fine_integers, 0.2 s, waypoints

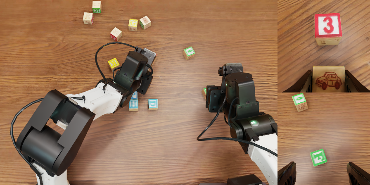R 297 -217 115, 64 0 -77, 1 -100 1, 61. L 391 2 23, 56 -32 -76, -49 -87 0, 30. Camera 33 25 893, 31 -1 -95, -2 -100 0
29686,-21706,11505,29489,107,10748,6085,39132,233,2294,27022,-7037,9935,2982

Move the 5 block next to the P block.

29682,-21688,11506,29500,109,10747,6182,39125,238,2260,27027,-7039,9925,2087
